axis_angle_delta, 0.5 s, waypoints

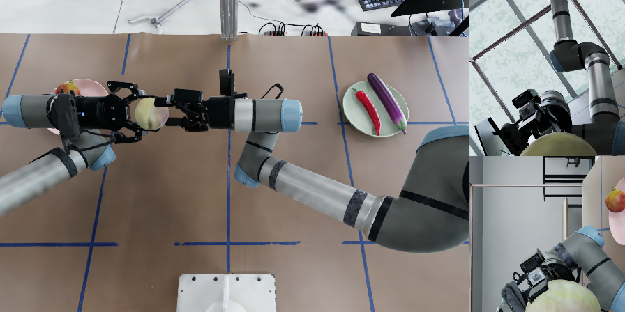R 486 147 278, 2 100 -1, 0 -1 -100, 88. L 485 158 277, -1 -100 -1, -83 1 -56, 68. Camera 182 -15 799, 35 -1 -94, -2 -100 1

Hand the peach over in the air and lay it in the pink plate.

right position: -0.1 -4.4 0.0; rotation: -0.06 0.04 1.00 0.1
left position: 4.0 16.3 -4.8; rotation: 0.69 0.50 0.52 35.8; gripper: 2.9
